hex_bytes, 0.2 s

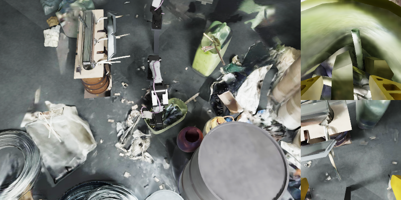R -224 1041 1457, -50 87 3, 9 1 100, 94. L 16 1667 664, -20 98 4, 13 -1 99, 54. Camera 1759, 0 89 45, 100 0 0

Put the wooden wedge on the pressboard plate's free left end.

80080080080080080000080280B7FE800800800701
